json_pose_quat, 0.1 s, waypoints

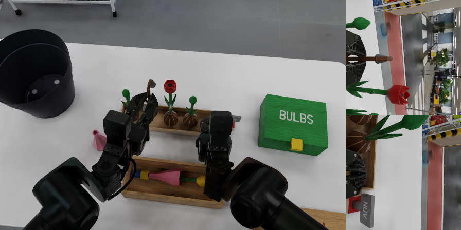R 526 -98 32, 82 3 -57, 4 -100 -1, 0. L 531 75 131, 94 -21 -27, -21 -98 0, 8. Camera 151 -25 831, 43 4 -90, 10 -100 0
{"right": {"position": [0.526, -0.098, 0.032], "rotation": [0.011, -0.887, -0.016, -0.461], "gripper": 0.000}, "left": {"position": [0.531, 0.075, 0.131], "rotation": [0.064, 0.791, -0.087, 0.602], "gripper": 0.008}}

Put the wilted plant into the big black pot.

{"left": {"position": [0.516, 0.079, 0.142], "rotation": [0.065, 0.790, -0.088, 0.603], "gripper": 0.005}}
